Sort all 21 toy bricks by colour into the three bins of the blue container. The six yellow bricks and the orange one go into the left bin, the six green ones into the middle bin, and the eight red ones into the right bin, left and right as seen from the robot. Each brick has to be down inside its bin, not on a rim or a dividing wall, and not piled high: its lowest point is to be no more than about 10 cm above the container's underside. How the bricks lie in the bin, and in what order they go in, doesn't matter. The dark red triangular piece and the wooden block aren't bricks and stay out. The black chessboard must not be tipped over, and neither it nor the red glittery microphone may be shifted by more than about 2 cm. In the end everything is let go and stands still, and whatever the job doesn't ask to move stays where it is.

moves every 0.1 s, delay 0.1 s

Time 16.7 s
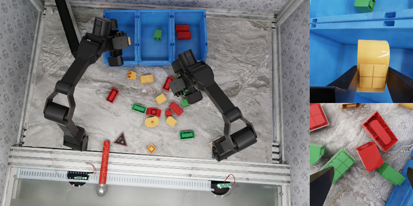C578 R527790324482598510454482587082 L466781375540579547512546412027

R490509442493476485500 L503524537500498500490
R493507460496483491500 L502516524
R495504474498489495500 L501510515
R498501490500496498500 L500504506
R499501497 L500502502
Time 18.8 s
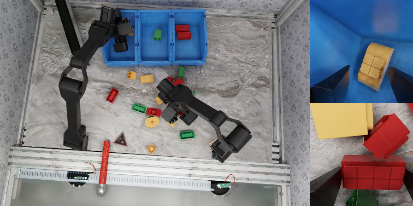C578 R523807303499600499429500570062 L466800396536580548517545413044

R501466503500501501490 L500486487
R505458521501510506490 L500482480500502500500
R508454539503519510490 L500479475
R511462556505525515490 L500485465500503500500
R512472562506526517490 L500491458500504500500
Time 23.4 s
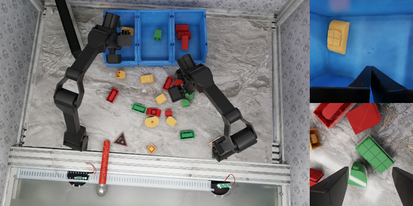C578 R534791319492600505591506541048 L459792376514592537500537407000

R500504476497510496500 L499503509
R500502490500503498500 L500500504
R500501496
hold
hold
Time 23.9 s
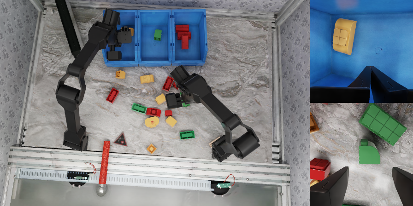C578 R533793308499600501598501521048 L459793381514592537501537407000

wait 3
R501508501500498500500
R501515501500496500500
R501525501499496500500
R501531501500496500500
R500526500
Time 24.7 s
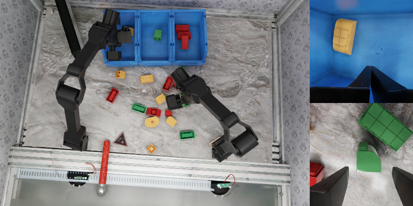C578 R534800308499600500597501525048 L459793381514592537501537407000

R500518499
R499510500500500500460
R501507499499501500460
R500503501500501500468
R501502500500500500472
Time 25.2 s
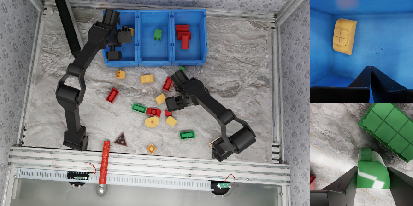C578 R534806308499600501596501527029 L459793381514592537501537407000

R501498499499500500472 L500497495
R501496499499500500472 L500494491
R500485500 L499487478500501500500
R499475500 L498481468500502500500
R491464514504490502490 L490477455
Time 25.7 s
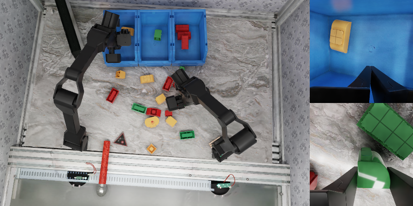C578 R534803309498600501596501527029 L459789375515592537499537407000

R483459526507479503490 L483477448
R473466542512466504490 L471481444496489497517
R469478549515459504490 L463485443492479495517
R467487551517455502490 L457491445489469493531
R468490550519454500490 L454496448488464493514
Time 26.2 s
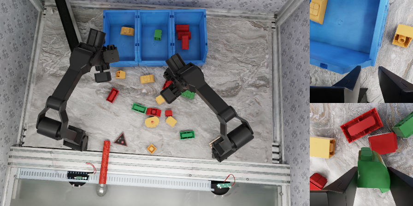C578 R523788326489598515572498569029 L446779349512594533518531407023

R468494551521455497490 L452499452488458493525
R467495553522456496490 L453500455488455493515
R467497556521462494490 L456499458489453494508
R467499560520467494490 L457499458490452495500
R473504559512483496490 L459499459491452495500
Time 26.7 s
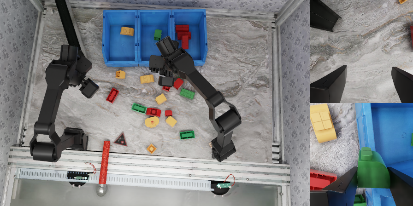C578 R507786353476591535506466594029 L423777326503598519582509443051

R479509557504496499490 L459500460492451495500
R488516546501503500490 L460500462493450495500
R495523534500503500490 L461499462494450496500
R499523521 L465499466495455497500
R500519514 L469499469496459497500
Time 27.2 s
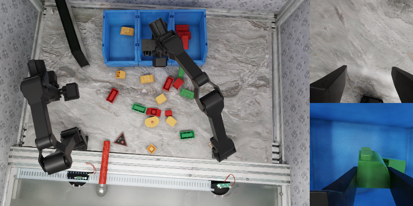C578 R500794375475589539499459591029 L402776307498600507597500525051

R500512508 L478500478498472498500
R499507505 L486500486499482499500
R499503502 L495500494499493500500
L498500498
hold
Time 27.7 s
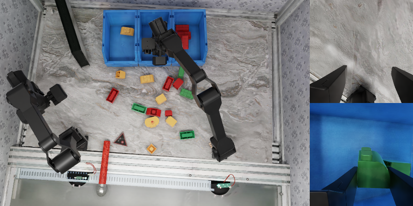C578 R500799378476589539500460591029 L393776299499600503582499557051

hold
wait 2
R500502501501501500517
R500503502501501500517
R501503502500501500516
hold
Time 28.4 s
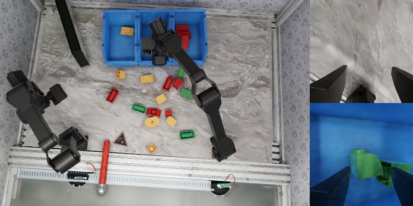C578 R500800379475588540500459591046 L394776299499600503582499558051

R500496498 L505501503500505500500
R500493496 L509503506500510500500
R501483489500499500500 L520506513501522501494
R500475484 L528508518501533501494
R504475469500497500500 L536509524501543502500
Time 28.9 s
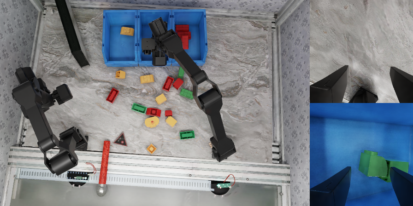C578 R500795376475588540500459591043 L399777303499600504592499539045

R506478456500496499500 L540510526501548503500
R518482448499497499509 L542512527502550504500
R528483445499499500509 L541512528503551504500
R541487446497505500500 L542512528503550504500
R548491449494509500500 L544512529503550504500
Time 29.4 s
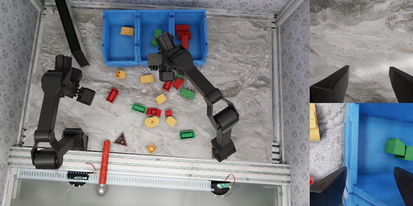C578 R508784353474589538497460591053 L420783316499600508590505456045

R554494453492514500500 L547512531503549505500
R557495456491517499500 L548512532504548505500
R558496458492519499500 L550512534504546505500
R558496459492520500500 L552513536504544505500
R549497465494518500500 L550512533504537504500
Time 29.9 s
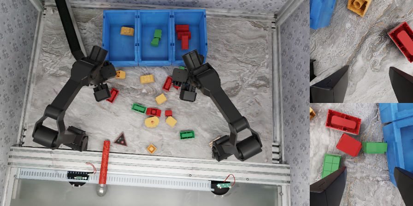C578 R535780330484593532522472593053 L444790332501599515527514405045

R541498471496515500500 L545512530504529503500
R526499481498510500500 L531508521502517502500
R518499488498507500500 L520504514501510502500
R507499494 L509501506501504501500
R503500498 L503500502
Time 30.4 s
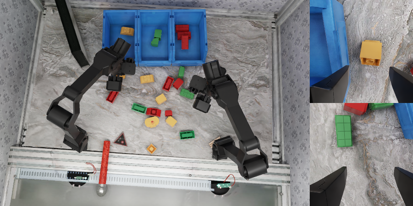C578 R551778320490595529540477589053 L460794343503598518490518402045

hold
hold
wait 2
L500507500500499502500
L500512501501498505500
L500522500501499506500
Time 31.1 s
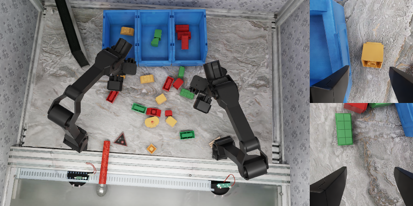C578 R551778319490595529540477588053 L461796343501598518490518402045

L500528500500499506500
L500524500499499503500
L500516500
L500510500500500500460
L500507500500500500460
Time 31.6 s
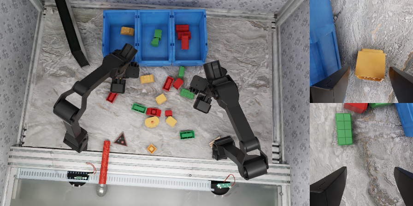C578 R551778319490595529540477588053 L461806343494598519490518402039

L501503499500500500469
L500503498499500500471
R497503500499499500500 L500496499499500501471
R494505501498498500500 L500489498499500501471
R488512501494498499500 L500466500501501497490
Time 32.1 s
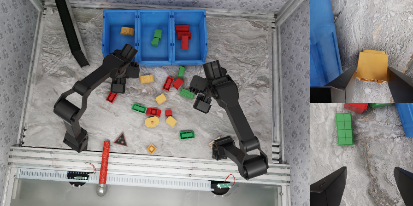C578 R550779319490595528540478589053 L461806343494598519490518402030

R483517501490498498500 L499447501504502493490
R480520501487499497500 L500452524510502486490
R479521502485499495500 L499468544514502482490
R479520502487499495500 L498491558511499486490
R481519501489499496500 L498504562508497491490
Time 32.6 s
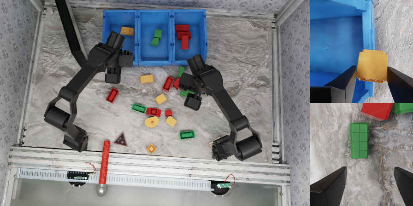C578 R543787320494599511537492593053 L460788352510595530492531405030

R486514501493499497500 L498513557503495496490
R491509501496499498500 L498512552501495499490
R496504501 L500508536500497500490
L499506523500498500490
L500502511
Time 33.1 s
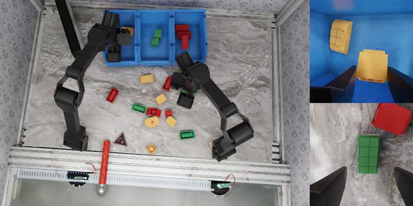C578 R536793320499600500535501594053 L459793378515592537501537407030

L500501504
hold
hold
hold
R500508500 L500504503
R500516500 L500508506
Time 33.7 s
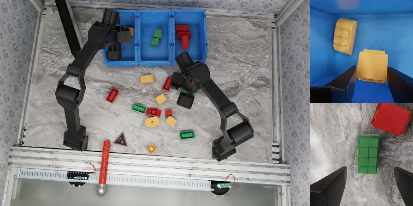C578 R536793320499600500535501594053 L459793381514592537501537407030

R501527500 L500514511
R500533500 L500517514500499500490
R500527500 L501515512
R500518500 L501510509
R500510501500500500460 L501505506501499500515
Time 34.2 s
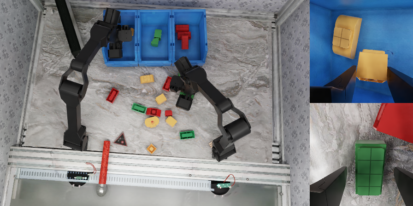C578 R536806321499600500535501594053 L459801386514592537502537407030

R501507499500500500460 L500504505501499500515
R500503500500500500463 L500502502500500500515
R500502499500500500471
R501499500500500500471 L500495497
R501497499500500500471 L500492494
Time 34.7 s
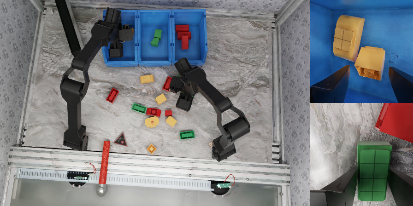C578 R536808320498600500535501594030 L459802387514592537503537407045

R500491499 L500481484
R500485500 L500471476500502500500
R498474502501498500490 L499468465500503500500
R496466503503497500490 L497470457500503500500
R482460509509489502490 L489474449
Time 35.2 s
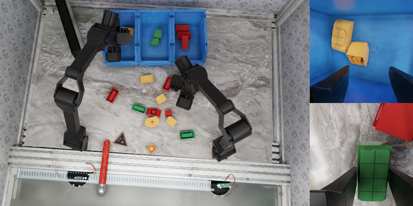C578 R536800321498600501534500594030 L459790376515592537501537407045

R469459516514482504490 L483475446
R453466525521475505490 L471480444496489498507
R445472531525472506490 L464484443492480496507
R445482541524476505490 L456491446489469494500
R450489550522482504490 L453495449489464493500
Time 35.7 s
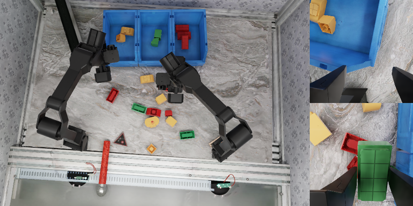C578 R519785330488596525504475597030 L449779351513593534513532406052

R464499560514493502490 L452498453489458493500
R475504565507500501490 L454499455488455493500
R490509566502505500490 L456499457489453494500
R496513562501506500490 L457499459490453494500
R500513553500506500490 L458499460491452495500
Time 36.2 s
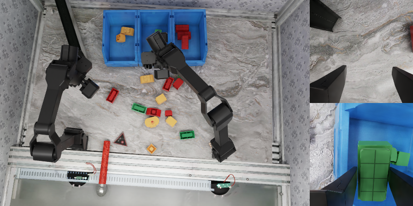C578 R502786363481588543494455589030 L423777326502598520581509443052

R502513545500506500490 L459499461492451495500
R501515529500504500490 L461499461493451496500
R500518518 L461499462494450496500
R499517511 L465499466495454496500
R500513509 L468499469496459497500
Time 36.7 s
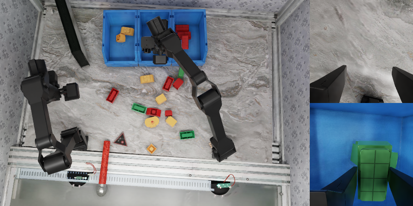C578 R502793379484588544500455589030 L404776309498600508599501516052

R500507506 L478499478498472498500
R500504504500501500490 L486499486499482499500
R501502502 L494500494500493500500
L499499498
L501500500
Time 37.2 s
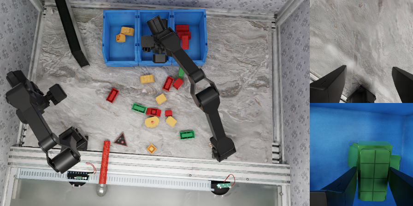C578 R502797381484588544501455589030 L393776299499600503582499558052

hold
hold
hold
R499502501500500500516
R499504503501500500516
R500503502501500500515
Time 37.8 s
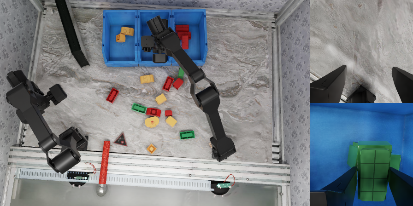C578 R502797382484588544501455589038 L393776299499600503582499557052

hold
R500496497
R501491495
R501482488500499500500
R501475482
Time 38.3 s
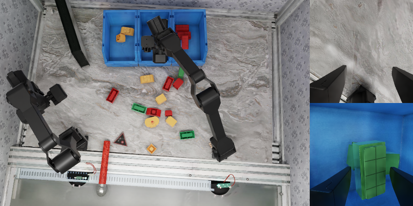C578 R502796381484588545501455589043 L393776299499600503582499557052

R496477466499496500500
R491483454499493500500
R479492444499491500519
R472494442499490501519
R461499443494499506525
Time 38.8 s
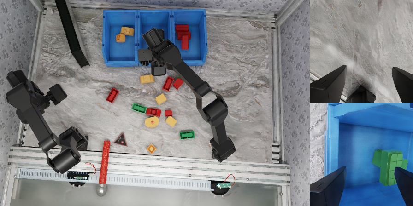C578 R497786360479588542491455589059 L393776299499600503582499557052

R454502446488509510514
R448506450482519512511
R445509454480524512500
R445511457480526510500
R445511458480526508500
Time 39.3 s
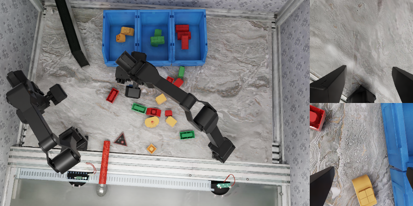C578 R472789335473592527521479596081 L393776299499600503582499557052

R452509463484519505500
R460508469488513502500
R474506480494506501500
R483503487497503500500
R492501495
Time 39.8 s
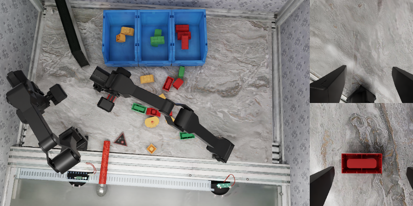C578 R452793320473595514545500589081 L393776299499600503582499557052

R497500499
hold
hold
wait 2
R500508499
R500517499499499499500
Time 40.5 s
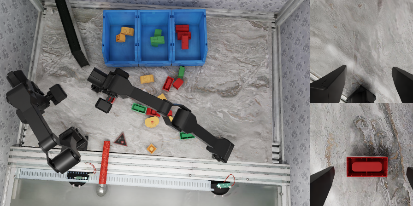C578 R451793319473595514546500589081 L393776299499600503582499557052

R500527500499499498500
R500532500499499497500
R500528500
R500518500
R500509500500500500460
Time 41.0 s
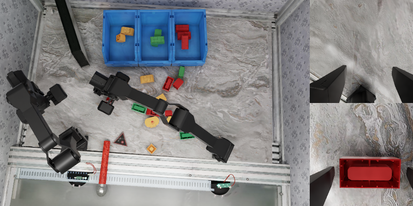C578 R451806318476596512545500589081 L393776299499600503582499557052

R500506500500500500460
R500502501500500501460
R500502500500500500460
R500498500500500500460
R500493500500500500460
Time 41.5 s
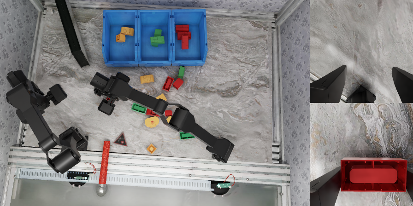C578 R451808318475596512544500590061 L393776299499600503582499557052

R502480501
R503468501
R519457508502497500490 L508501501500505500500
R534452516505493500490 L516503502500510500500
R550462524508491500490 L534506504500524500500
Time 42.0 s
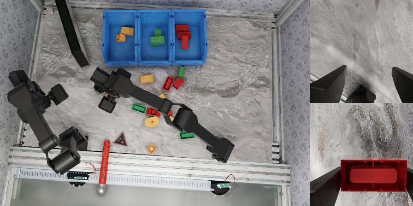C578 R456794320475596513542499591061 L396776300499600503584499554052

R557471527509490500490 L548508506500536500500
R561480529510488499490 L557509508500544500500
R562483530512487498490 L559510508499546500500
R563485530513487496490 L562510508499545500500
R563485529513488495490 L564510507499543500500
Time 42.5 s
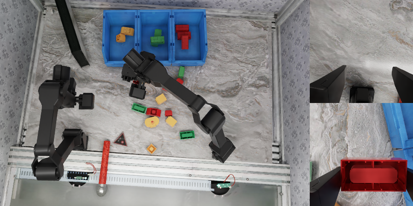C578 R482781333473594522525485596061 L418779303501600503600499498052

R563484530512490494490 L566511508499539500500
R563483531512491494490 L567511509499535500500
R562486534511494494490 L568511509500528500500
R561489537510497493490 L569510509500524501500
R554498546507503494490 L569510509500520501500
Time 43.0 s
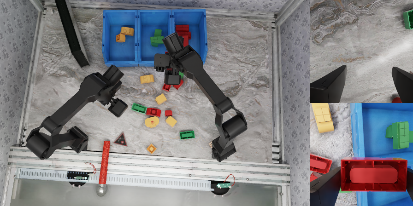C578 R513774349476590537506464593061 L452785307502600500578499437052

R546505553505506496490 L569510510500517500500
R531516558502507498490 L569511509500514500500
R520522558501508500490 L569510509500513500500
R507523548501505500490 L565509509500510500500
R501521539500503500490 L562509509500508500500
